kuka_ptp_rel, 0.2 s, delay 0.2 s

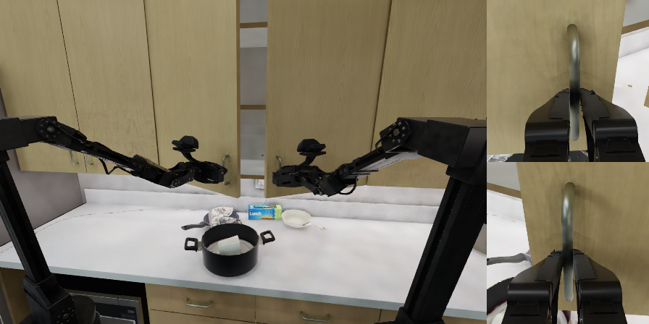R joints 16 -6 38 -32 -30 26, 459 -117 426, 87 49 -10, 49 -87 0, 5. L joints -21 -7 37 18 -28 -15, 449 75 433, 85 -51 -8, -51 -86 0, 8. Camera -282 -85 644, 96 12 -24, 12 -99 0

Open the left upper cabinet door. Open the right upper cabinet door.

R: PTP_REL {A1 -2.93, A2 -4.43, A3 3.09, A4 -8.72, A5 -0.14, A6 7.39}
R: GRIP(1.5)
L: PTP_REL {A1 2.92, A2 -4.70, A3 3.96, A4 8.51, A5 -0.43, A6 -7.21}
L: GRIP(4.3)
